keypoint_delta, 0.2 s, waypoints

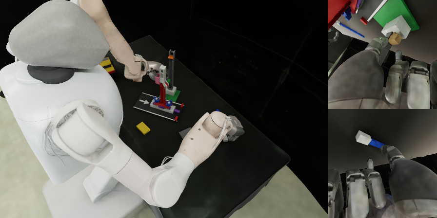R 287 886 559, 3 97 24, -100 3 0, 36, tips -48 -74 200, -44 -118 199, -22 -78 97, -3 -80 91, 16 -85 80. L 1 870 862, 45 87 -18, 39 -1 92, 33, tips -45 76 196, -43 118 196, -25 78 97, -3 80 93, 15 86 83. Camera 950, -1 79 61, 100 1 0

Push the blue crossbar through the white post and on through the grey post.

R500500500504500500496500500t501499500i501501500 L499500500502499505499499496t500501500i500499500m500500500
